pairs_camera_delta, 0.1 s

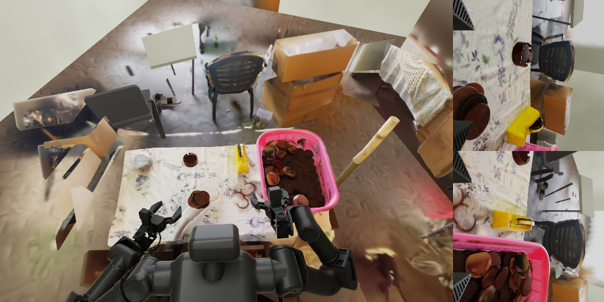R 180 185 1168, -14 -35 93, 98 -17 8, 108. L -276 268 1293, 36 -49 79, 93 14 -34, 108. Camera 1348, -1 -57 -82

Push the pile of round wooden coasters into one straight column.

L: position x=+1 y=-14 z=+7 rotation rx=-4.3 ry=+1.5 rz=+1.4
